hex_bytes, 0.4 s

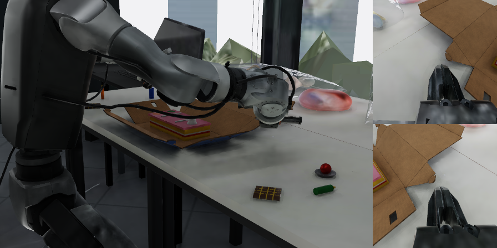R 172 277 985, 10 55 83, 99 1 -12, 0. L -29 279 1296, 81 56 -17, -21 0 -98, 0. Camera 326, 0 27 96, 100 0 0

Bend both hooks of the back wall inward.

80B7D486A800800800FFF81A83D87C800800800FFF
